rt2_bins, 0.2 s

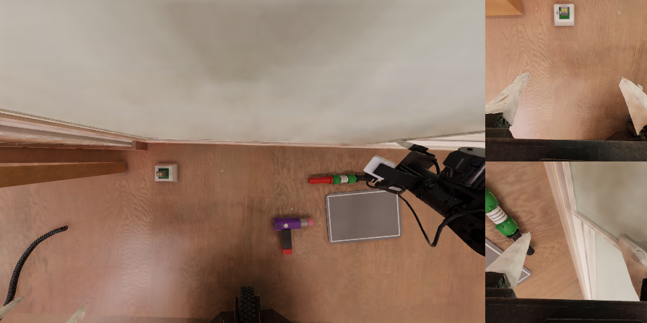R 346 -404 185, 45 -13 -89, 85 -26 46, 100. L 114 320 384, 42 -7 -91, -8 -100 4, 101. Camera 357 7 605, -3 0 -100, -1 -100 0

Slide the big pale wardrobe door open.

0 128 117 127 129 128 128 0 128 128 128 128 128 128 0
